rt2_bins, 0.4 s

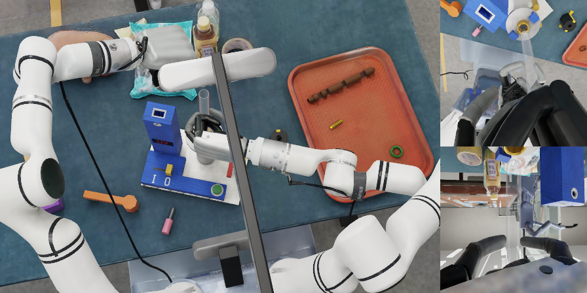R 389 -19 322, 93 9 -36, -9 100 2, 17, tips 3 98 120, -12 115 149, -14 79 83, -30 81 74, -49 81 77. L 428 25 417, -40 -13 -91, 30 -95 1, 37, tips 5 90 125, 27 124 146, 27 71 84, 38 79 72, 51 86 60. Camera -53 46 1417, 31 -7 -95, -22 -98 0

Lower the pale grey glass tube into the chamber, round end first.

0 129 129 126 127 126 128 255 128 128 128 128 128 128 128 128 128 128 128 128 128 128 128 128 128 128 128 128 128 145 128 128 128 128 128 128 128 128 128 128 128 128 128 128 128
